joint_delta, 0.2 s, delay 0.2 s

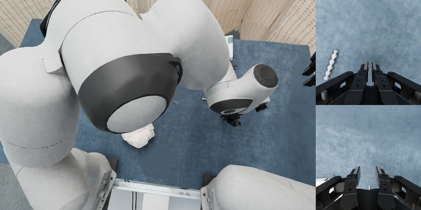R joints -8 -23 -14 -147 -6 124 28, 373 -410 269, -1 1 -100, -100 3 1, 30. L joints -43 28 -15 -125 15 151 -49, 289 -223 48, 0 1 -100, -91 -42 -1, 7. Camera -1 -1 815, 36 6 -93, 16 -99 0

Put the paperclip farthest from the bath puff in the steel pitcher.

R500500500500500500500501 L515482497479492504517493
